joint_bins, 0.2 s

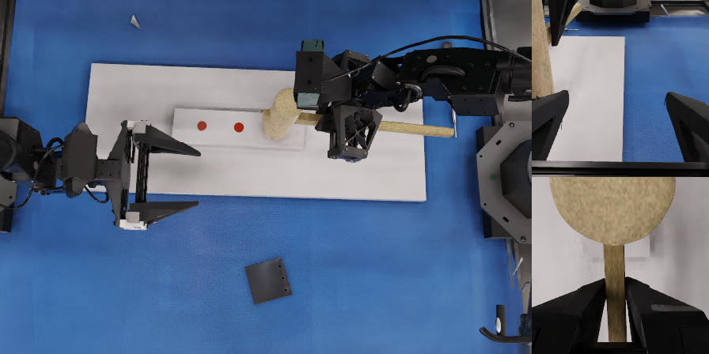R joints -14 -2 39 12 27 -20, 78 -103 91, 2 41 -91, 100 -6 -1, 10. L joints -6 17 67 -6 -85 1, -22 86 123, -1 -100 -5, -100 1 0, 65. Camera -159 3 794, 21 -3 -98, 1 -100 4

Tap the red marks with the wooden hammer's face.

152 137 108 106 145 168 0 128 128 128 128 128 128 255
